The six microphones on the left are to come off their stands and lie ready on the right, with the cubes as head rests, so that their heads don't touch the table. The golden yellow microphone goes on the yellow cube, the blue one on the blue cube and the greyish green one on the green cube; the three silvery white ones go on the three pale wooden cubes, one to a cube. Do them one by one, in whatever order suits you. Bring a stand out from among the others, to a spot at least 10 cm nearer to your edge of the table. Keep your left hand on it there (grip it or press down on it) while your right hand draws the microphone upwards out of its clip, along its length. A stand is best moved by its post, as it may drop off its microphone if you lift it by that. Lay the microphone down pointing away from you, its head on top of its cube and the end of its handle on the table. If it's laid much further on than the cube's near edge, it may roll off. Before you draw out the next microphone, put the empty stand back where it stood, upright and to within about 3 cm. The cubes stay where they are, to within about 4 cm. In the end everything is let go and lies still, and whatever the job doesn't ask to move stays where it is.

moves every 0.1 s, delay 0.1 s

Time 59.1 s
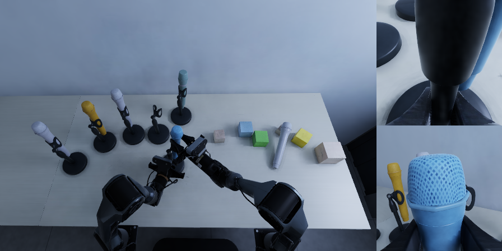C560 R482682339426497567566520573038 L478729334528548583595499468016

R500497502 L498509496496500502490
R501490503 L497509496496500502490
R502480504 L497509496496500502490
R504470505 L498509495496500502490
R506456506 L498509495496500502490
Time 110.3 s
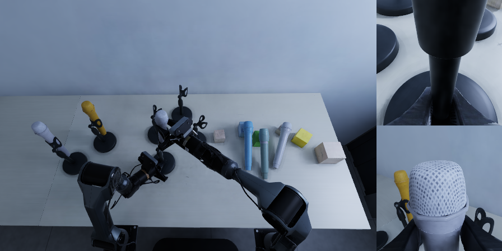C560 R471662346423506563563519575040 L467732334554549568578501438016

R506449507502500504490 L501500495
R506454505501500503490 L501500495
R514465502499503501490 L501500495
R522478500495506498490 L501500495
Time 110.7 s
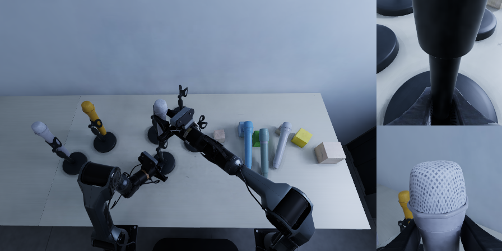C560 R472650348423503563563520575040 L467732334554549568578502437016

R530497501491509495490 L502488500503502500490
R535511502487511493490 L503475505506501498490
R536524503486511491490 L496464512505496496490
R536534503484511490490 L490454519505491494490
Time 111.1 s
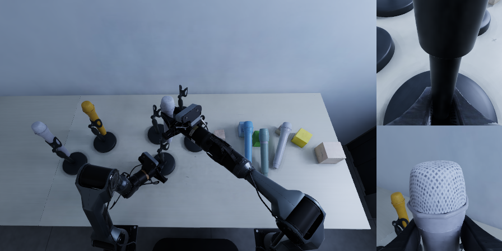C560 R481648347429513570570524567040 L467731331554553565575505434016

R531535503486509490490 L489450524506489491490
R530540503485509490490 L482451534509485489490
R530535502486509492490 L475457541510483490490
R530529501487508493490 L472461542510482492490
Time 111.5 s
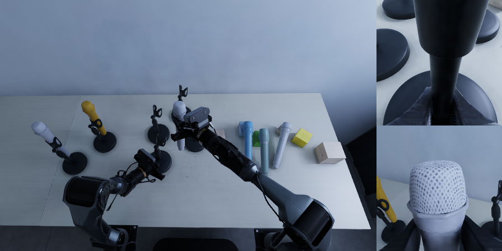C560 R490660348439531573579525556040 L462725335548554570581505441016

R532530501486509493490 L470463543510480492490
R533532501485509492490 L469463543510480491490
R530530501486508493490 L473464540510483491490
R531531500486508492490 L473465540511483492490
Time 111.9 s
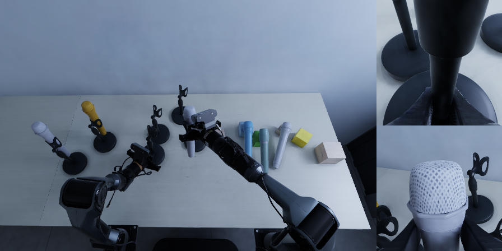C560 R499669348448546572585527545040 L453724344535554576589505455016

R533532500486508492490 L472465540511483492490
R531530499487508493490 L474466538512484493490
R532532499486507493490 L472468539511484493490
R533533499485508492490 L470470540511483493490
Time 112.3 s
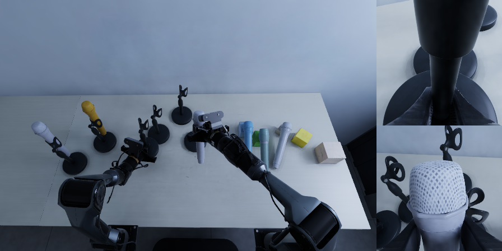C560 R508678348458559569590525534040 L445722351525553581595505468016

R531531499486507493490 L472470539511484494490
R531534499485507492490 L470470541512484494490
R532538500485507492490 L468469542512483495490
R528536499486506492490 L471469540512484495490
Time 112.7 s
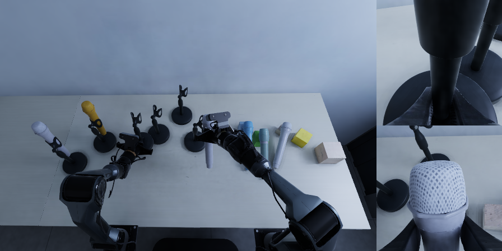C560 R518686348467570563594524524040 L437722359513553584598505482016

R526538500485506492490 L468470542513483495490
R525540501484506492490 L466472544513482495490
R520532501487505494490 L470472539513485495490
R517532504487505494490 L473477536513486496490
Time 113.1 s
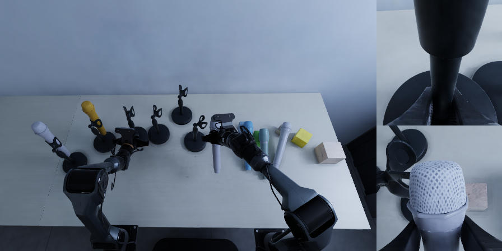C560 R526698349476582553597519514040 L429723368501553585600505496016

R516534506487506494490 L475483535513487496490
R514531506488505494490 L479483532513489497490
R514534506487505494490 L483484525512491497490
R513533506487505494490 L488481520512493497490
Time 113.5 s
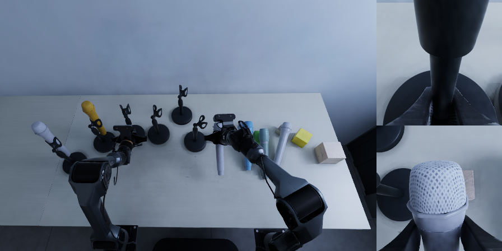C560 R530708351483588544599515508040 L425729372495555583600505503016

R511530505488505495490 L491480518512494497490
R510526503490504496490 L492481517512495497490
R509521501491504497490 L493484515511495497490
R508516501493504497490 L493487513509496497490
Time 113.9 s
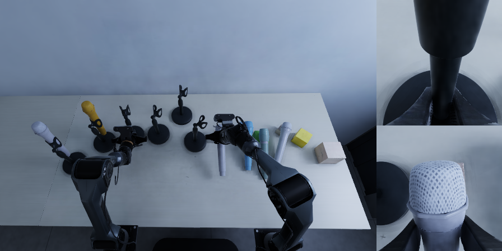C560 R532716353488593535599511503040 L424731372493554584600505505016

R506511500494503498490 L493487512508496497490
R504507498496502499490 L494490510507496497490
R504504498497502499490 L494492509506496497490
R504503497497502499490 L494495508505496497490
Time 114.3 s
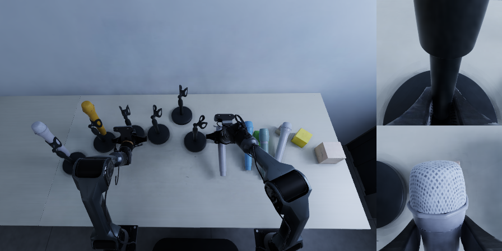C560 R533718354490594533599510502040 L424732373493553585600504505016

R503503497497502499490 L494497507504496497490
R503503497497502500490 L494500506503496497490
R503503497498502500490 L495501505502496497490
R503503497 L495500505502496497490
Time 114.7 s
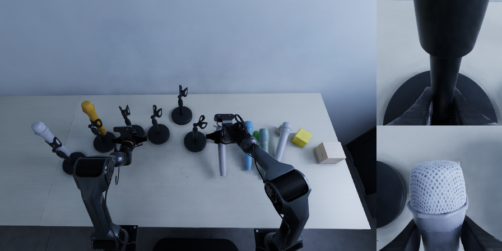C560 R533718354490594532599510502040 L424732373493552585600504506016

R503503497 L495500504502497497490
R503503497 L495500504502497497490
R503503497 L495500504502497497490
R503502497 L494500504502496498490
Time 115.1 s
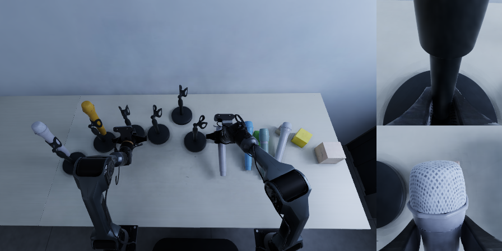C560 R533718354490594532599510502040 L424732373493552585600503506016

R503502497 L494500504502497498490
R502502497 L494500504502497498490
R502502497 L495499504502497498490
R502502497 L494500503501497498490
R502502497 L494500504501497498490
R502502497 L495499504502497498490
R501502497 L494500503502497498490
R501502497 L495500503501497498490
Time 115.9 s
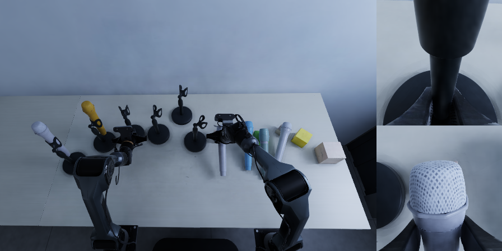C560 R534718354490594532600510501040 L424732373493551585600503506016

R501502498 L495499504501497498490
R501502498 L494500503501497498490
R500501498 L495500503501497498490
R500501498 L495500503501497498490
L495500503501497498490
L495500504501497498490
L495499504501497498490
L495500503501497498490
L495500503501497498490
L495499504501497498490
L495500504501497498490
L495500503501497498490
R503501495 L495500503501497498517
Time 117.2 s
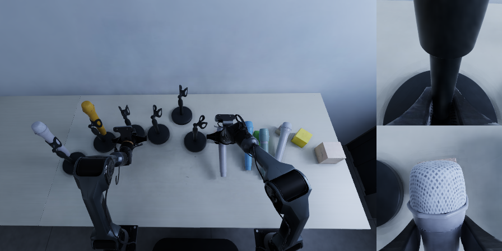C560 R534719353491595531600510500040 L424732373493551586600503506016

R506502490 L495499503501497498517
R508502486499500500490 L495499503502497498530
R508500486 L495494505504497497518
R508499487 L496488495505496497509
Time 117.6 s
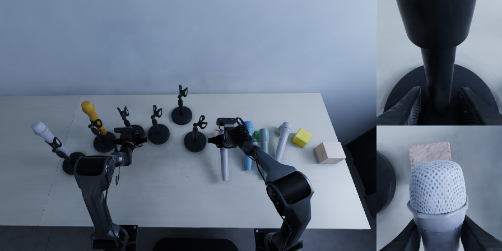C560 R536721347492596527600508500040 L424734372493554584600504505047

R508499487 L498484485505496497500
R508499488 L491482474505495497500
R509499488 L484480469505495497500
R506497493 L486480481506495497500
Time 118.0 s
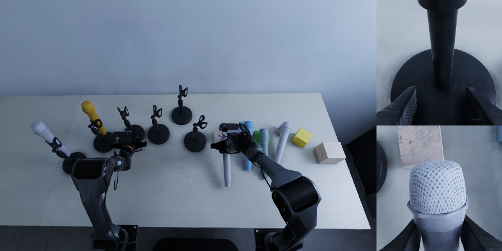C560 R539722341492596527600509500040 L423734363492556582600505506048

R505498494502499501490 L476481487507494497500
R505498494 L467482490508494497500
R505499494 L464484490508493497500
R505501495 L462484489507493497500
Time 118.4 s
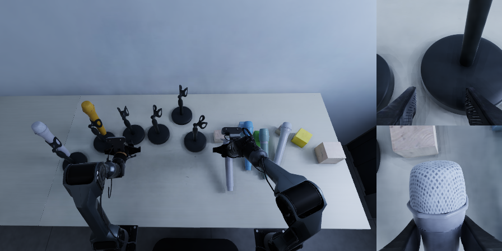C560 R541723337492596527600509500040 L414733357489556582599505509048

R504504496 L461484488507493497500
R503504498 L463484490507494497500
R502505500 L462485489508494497500
R501504502 L461485488508494498500
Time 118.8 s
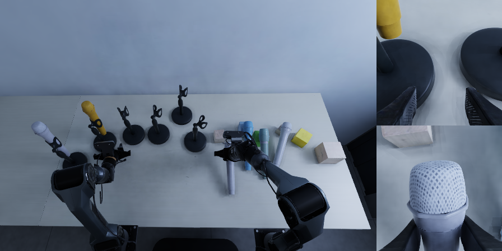C560 R542725335492596527600509500040 L403733352486556582599505513048

R500503504 L468485491507494498500
R500501504 L472486493507494498500
R499499505 L474486494507494498500
R500499504501499500514 L481486498507496498500
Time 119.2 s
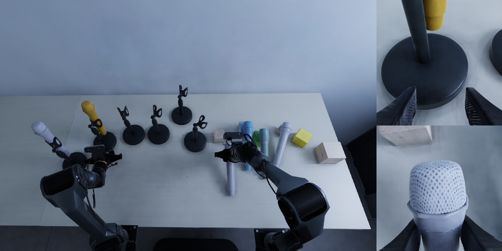C560 R542726335491596528600509500040 L394733348484555582599506516048

R500499504 L487486501507496497500
R500499504 L493486504507497497500
R500499504501499500492 L495486505507496497500
R500499504501499500491 L494486505507496498500
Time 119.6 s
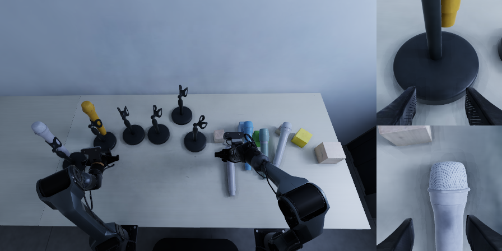C560 R542726335491596528600509500049 L392733347484555582599505516048

R499499504501500501495 L494486505507496498500
R499499503 L495486505507496498500
R499500502 L495486505507496498500
R499500502 L495486505507497498500
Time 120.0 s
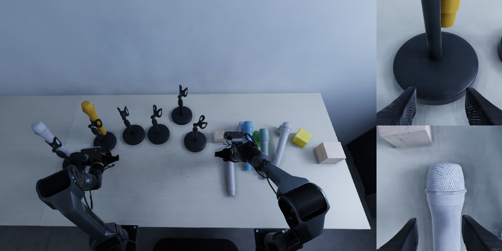C560 R543726335491596528600510500045 L392733347484555582599505516048

R499500502501500500507 L494486505507496498500
R499500502501500500507 L494486506507496498500
R499500502501500500505 L494486505506496498500
R499500502 L494486505506497498500
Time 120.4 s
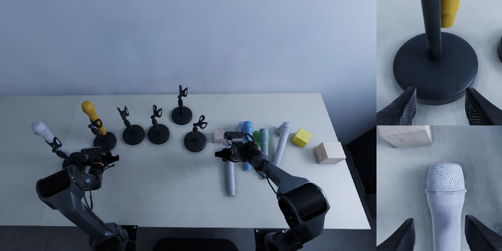C560 R543726335491596528600510500051 L392732347484555582599505516048

R499500502 L494487505506496498500
R499500502 L494487505506496498500
R500493499 L494487505506496498500
R501487497 L495487505506496498500
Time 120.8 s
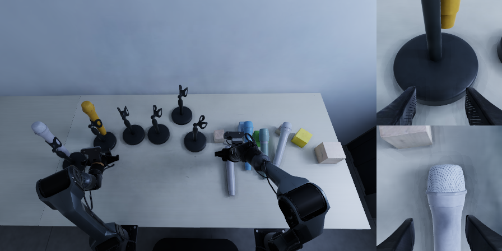C560 R542726335490595528599510500052 L392732347484555582599505516048

R503475492 L494487505506496498500
R504465489 L494487505506496498500
R504472490 L494488505506496498500
R504474490 L494487505506496498500
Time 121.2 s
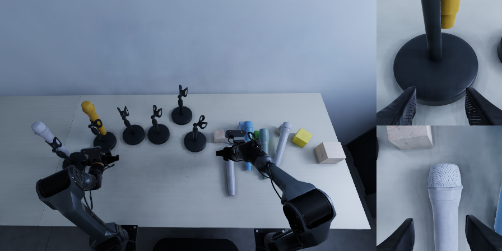C560 R543718334490595529599510500052 L392732347484555582599505516048

R503477490 L494487505506496498500
R503477491 L494487505506496498500
R502479492 L494487505506496498500
R502484493 L494487505506496498500
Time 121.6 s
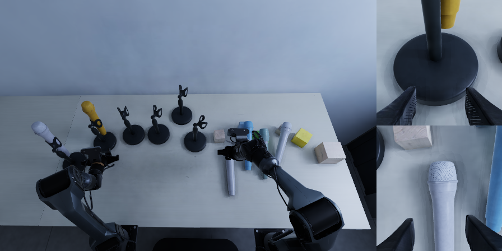C560 R544711332491595529599510499052 L392732347484555582599505516048

R502486493 L494489504506497498500
R501488493 L496492504505498499500
R501488494 L497495503503498499500
R501488494 L498497502
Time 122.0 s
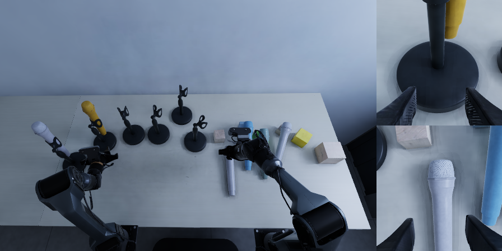C560 R545708331491595529600510499052 L392730348483551584598503518048

R500488494 L498498501
R500489494 L498498501
R500492495 L498498501
R500494496 L498498501
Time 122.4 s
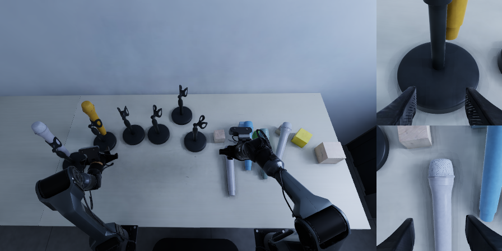C560 R545706330491595529600510499052 L391730348483551584598502519048

R500496497 L498498501
R500496497 L499498501
R500496497 L499498501
R500496497 L499498501
R500496497 L498498501
R500496497 L499498501
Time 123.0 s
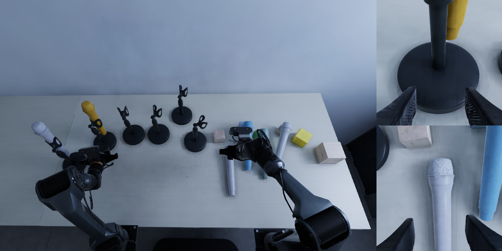C560 R545705330491595529600510499052 L391730348483551584598502519048

R499497498 L499498501
R499498499 L499498501
L499499501
hold
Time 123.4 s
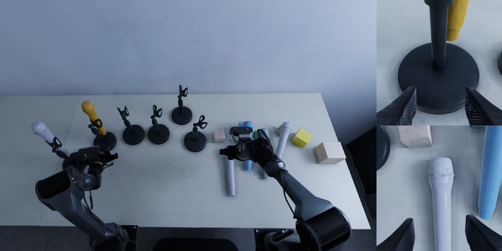C560 R545704329491595529600510500052 L391729348483551584598502519048

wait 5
R500508501499500500510
R499515502499500500510
R499526504497500499506
R499536506494501498500
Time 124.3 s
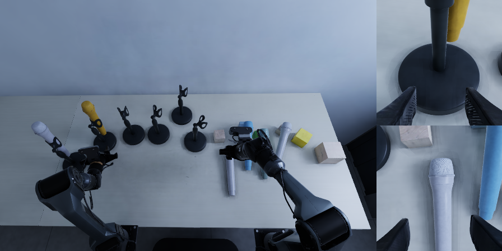C560 R544706330491595529600510500061 L391729348482551584598502520048

R500542505490501497500
R500543504488502496500
R500539505488502496500
R501536506488502496500
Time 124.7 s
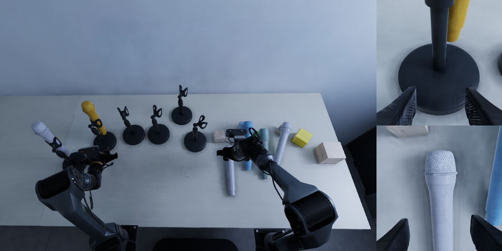C560 R544718331494598518600506498061 L391729348482551584598502520048

R502537505489503497500
R502538504489502497500
R502537503492502498500
R502535502495501499500
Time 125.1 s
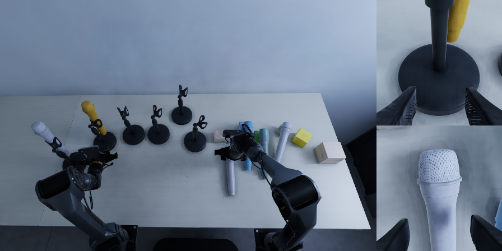C560 R543729333497600507600503495061 L391729348482551584598502520048

R502528502
R502523503
R503516501
R504512498
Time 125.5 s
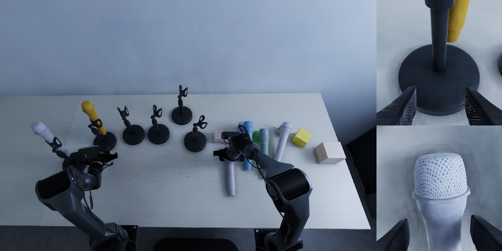C560 R543735334497600506600503495061 L391729348482551584598502520048

R504509497499500499460
R504509496499500499460
R504509496499500499460
R504508496499500499462
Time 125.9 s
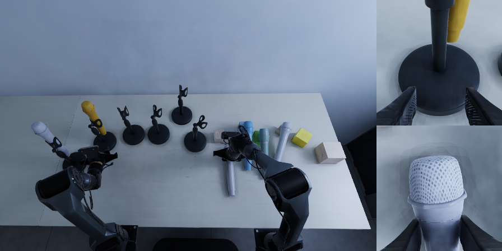C560 R543735334497600507600503495039 L391729348482551584598502520048

R504508496499500499462
R504509496499500499462
R504500496
R504492497
R500481503502500499490
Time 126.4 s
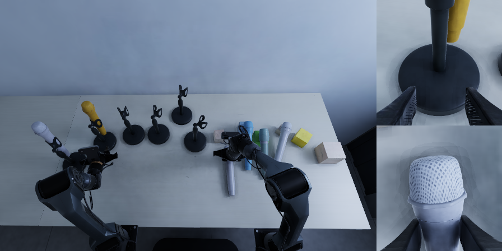C560 R543735335497600507600503495039 L391729348482551584598502520048

R495471510505500500490
R488467521510499500490
R483468529513498500490
R484476529512498500490
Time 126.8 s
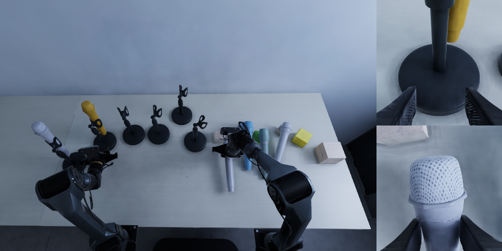C560 R540726340497599514600504496039 L391729348482551584598502520048

R487483526510499500490
R491490521508500499490
R493495517506500499490
R495499514505499499490
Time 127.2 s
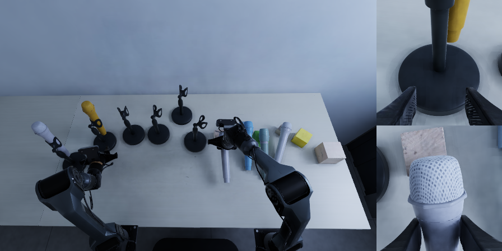C560 R536720347497597524600504497038 L391729348482551584598502520048

R496499512504499499490
R496500512504499500490
R495499512504500500490
R495499512504500500490
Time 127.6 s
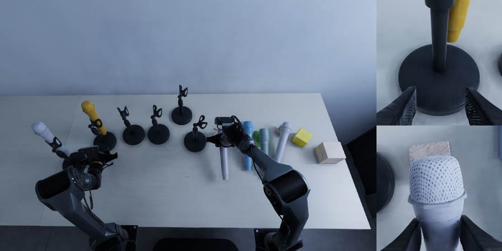C560 R535720349497596527600504498038 L391729348482551584598502520048

R495499512504499500490
R496500510504499500490
R498501508503499500490
R499502506
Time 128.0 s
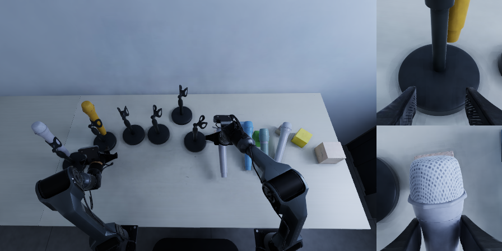C560 R534719352497596529600504498038 L391729348482551584598502520048

R500502505
R500502504
R500502504
R500501504
R500502504
R500502504
R500502504
R500502504
R500502504
R500501504
R500501502
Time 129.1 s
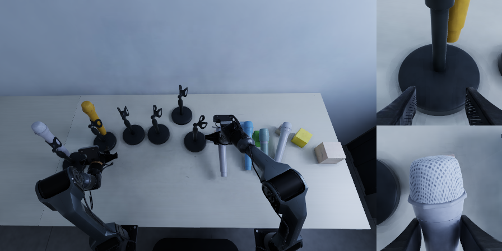C560 R534719352497595530600504499038 L391729348482551584598502520048

hold
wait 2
R499502501500500502490
R499505501500500504490
R498507501500500506490
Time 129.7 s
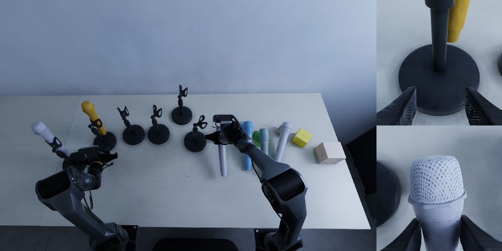C560 R533719353496595532600505499038 L391729348482551584598502520048

R498510499498500507490
R500514498498499507490
R501517498497499506490
R501518497498500504490
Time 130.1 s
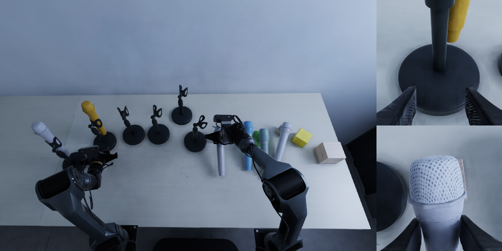C560 R532722354488594531599512500038 L391729348482551584598502520048

R501517497
R501512497
R502507497
R503506497498500500514
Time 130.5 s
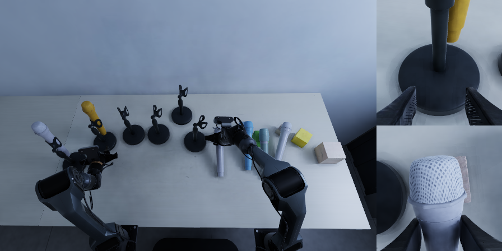C560 R532725354487594532599514500038 L391729348482551584598502520048

R503506496498500500506
R503506496498500500505
R503506496
R503506495
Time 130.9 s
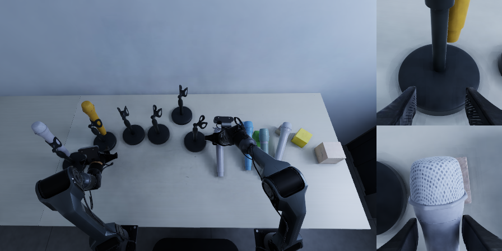C560 R532725354487594532599514500045 L391729348482551584598502520048

R503506495
R503505496
R502504497498500500507
R502504497498500500507
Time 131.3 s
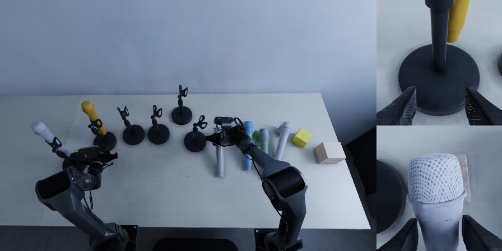C560 R532725354486594531599514500047 L391729348482551584598502520048

R502504497
R502504497
R502504497
R502503498
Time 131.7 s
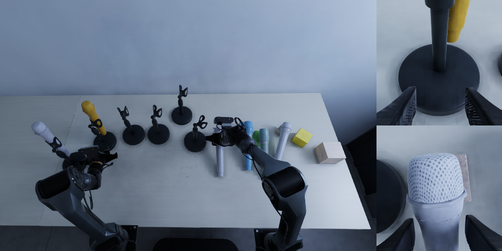C560 R532725354486594531599515500051 L391729348482551584598502520048

R503496496
R504489493
R506476489
R507464487
